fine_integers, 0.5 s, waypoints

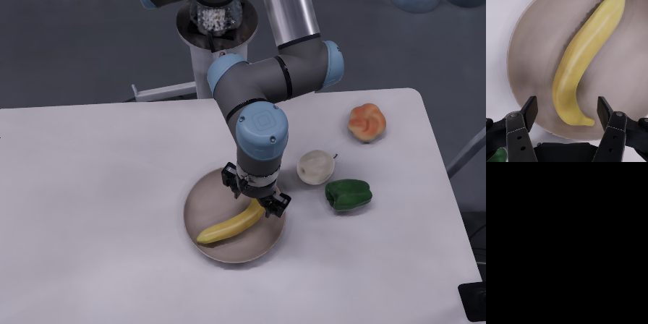R 559 228 66, 0 -1 -100, -33 -94 1, 70. Camera 886 277 870, -46 -10 -88, -23 97 1
55923,22807,6594,30889,-5276,-57,6998

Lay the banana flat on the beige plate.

55997,22884,13222,30931,-5256,-23,8599
